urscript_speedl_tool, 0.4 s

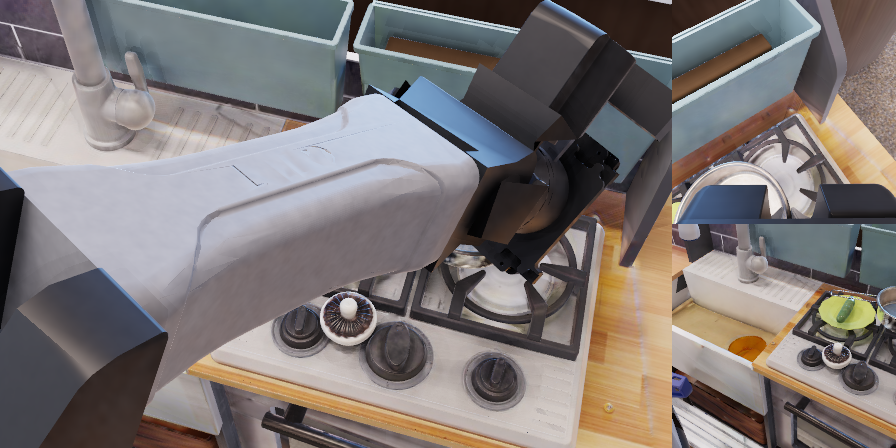R 133 520 336, 44 76 48, 67 7 -74, 6. Camera 628, 0 83 56, 100 0 0

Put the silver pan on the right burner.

speedl(in_tool([-0.012, 0.053, 0.045, -0.01, -0.02, 0.01]), a=5)
rq_move(255)
